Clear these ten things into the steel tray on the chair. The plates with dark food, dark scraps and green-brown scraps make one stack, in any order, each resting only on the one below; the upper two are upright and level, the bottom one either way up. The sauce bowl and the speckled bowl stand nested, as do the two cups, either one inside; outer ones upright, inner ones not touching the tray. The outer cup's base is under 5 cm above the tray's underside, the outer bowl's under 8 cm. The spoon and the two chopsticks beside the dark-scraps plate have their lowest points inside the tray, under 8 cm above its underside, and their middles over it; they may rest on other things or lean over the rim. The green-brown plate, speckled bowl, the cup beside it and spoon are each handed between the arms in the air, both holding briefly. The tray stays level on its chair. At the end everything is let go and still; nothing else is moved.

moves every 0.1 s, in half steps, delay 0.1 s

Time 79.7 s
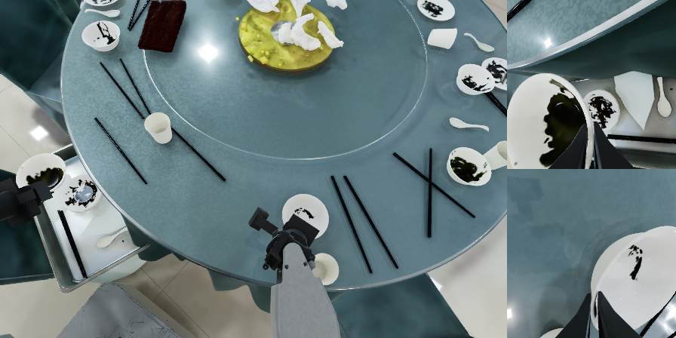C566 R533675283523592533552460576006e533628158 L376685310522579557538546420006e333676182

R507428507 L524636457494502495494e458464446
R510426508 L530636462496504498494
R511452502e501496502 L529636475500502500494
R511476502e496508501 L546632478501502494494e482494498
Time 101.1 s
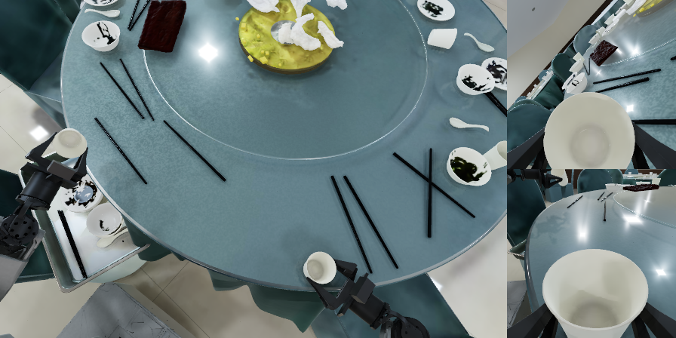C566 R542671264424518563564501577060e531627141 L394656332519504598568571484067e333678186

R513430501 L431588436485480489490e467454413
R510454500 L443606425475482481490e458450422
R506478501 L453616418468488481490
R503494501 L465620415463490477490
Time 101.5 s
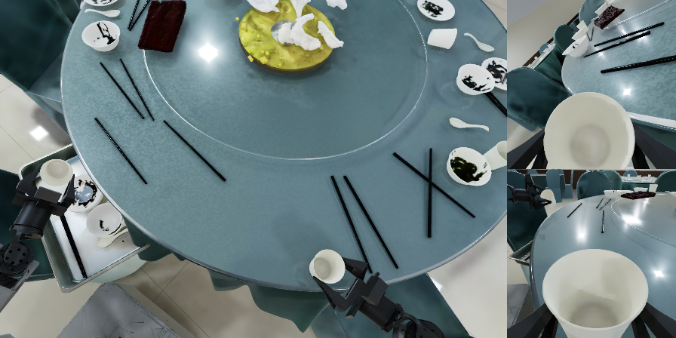C566 R544662264425518563564499577060e533623139 L383676318509519598578559482067e327669170

L476622412459490472490e480450436
R503496501 L483624412455492470490e465456456
R503494501 L489622417457498473490
R503494501 L484620421459496475490
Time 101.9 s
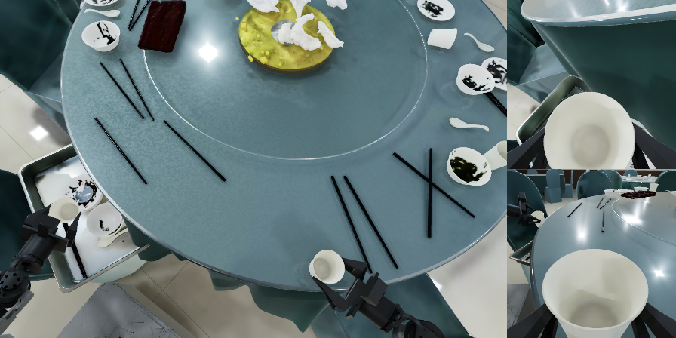C566 R544663264425518563564500577060e533623139 L380701301511546588590534471067e324660158

R503496501 L489622417456494472490e471472479
R503496501 L492626418458494471490e456480496
R503496501 L489626425461500476490
L484620455477498487490
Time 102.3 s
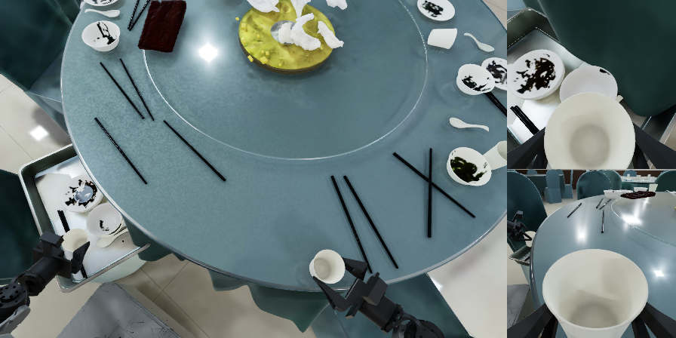C566 R544662264425518563564500577060e533623139 L380726285521567571594504468067e319656156

L491612477488498494490e471518535
L502586492e461524546
L503562505
L490540514
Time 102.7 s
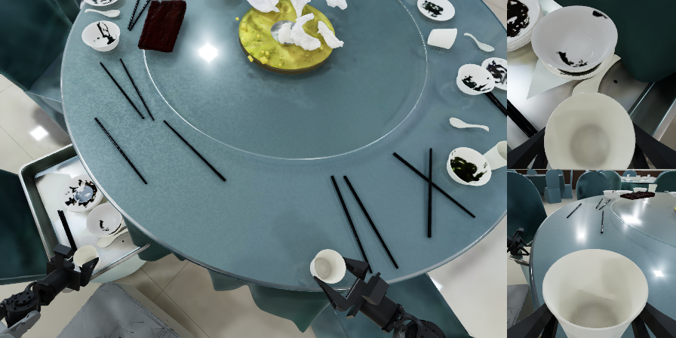C566 R544662264425518563564500576060e533623139 L379744280524571566595499468067e315658160

L492528510e479514529
L499514506e479508522
L503504505
L492498510
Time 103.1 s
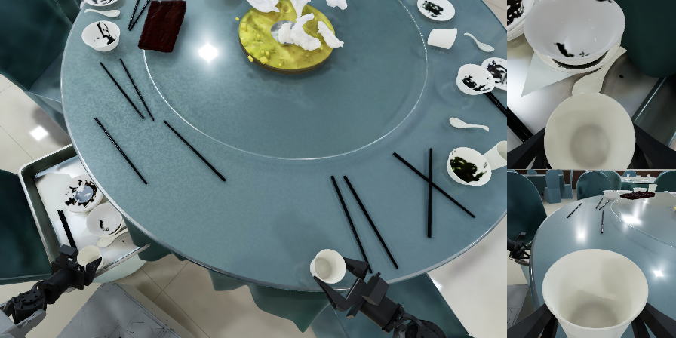C566 R544662264425518563564500576060e533623139 L379748280523571567595499468067e313660164

L497498507
L498498504
L498498504
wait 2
R478496508502492499490 L499500503500500500515
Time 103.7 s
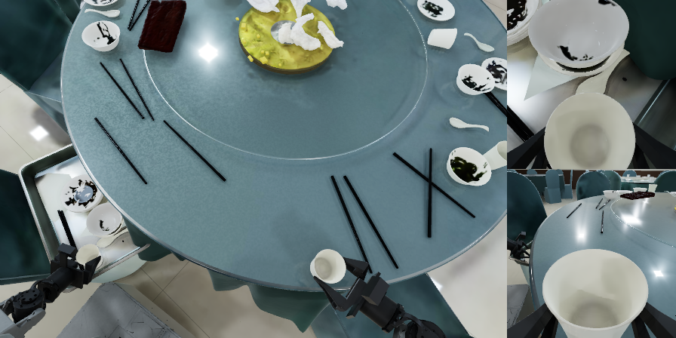C566 R544662264425518563564500576060e533623140 L379748281523571567595499468067e312660164

R456492518505484497490 L500500500500500500515
R417494538511470495490 L498500501500500500514
R385502555515458497490 Le477500516
R360506565517452496490 L498484497e469494512
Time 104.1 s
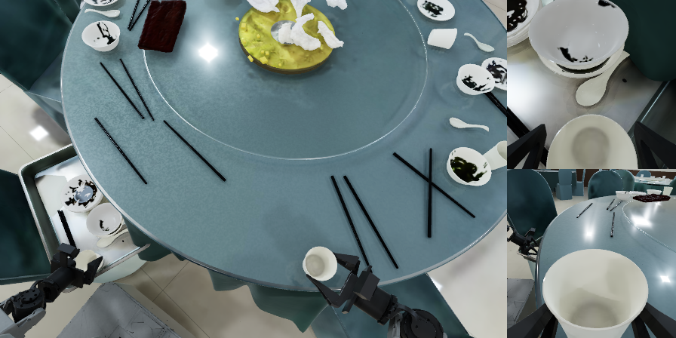C566 R534661268416518551551494586060e532626146 L378748281522570568595500470080e311659164

R354510566515454494490 L497466495
R361502562515456490490 L499434488
R365496559513458487490 L495420479
R364488557511460485490 L508400494510502493500
